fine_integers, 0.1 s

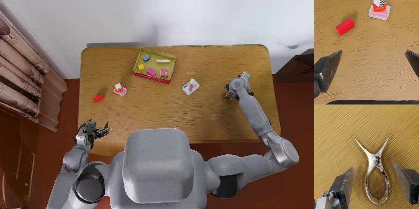R 496 -456 50, 29 -19 -94, -58 -82 -1, 59. L 306 303 153, 75 -16 -64, -21 -98 0, 88. Camera -11 1 1405, 31 0 -95, -2 -100 0
49591,-45565,5018,28620,-9114,5141,5878,30586,30261,15290,27539,-2882,12938,8820

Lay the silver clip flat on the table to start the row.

50057,-46305,3411,28510,-9050,5112,5842,30582,30263,15286,27539,-2881,12940,8820
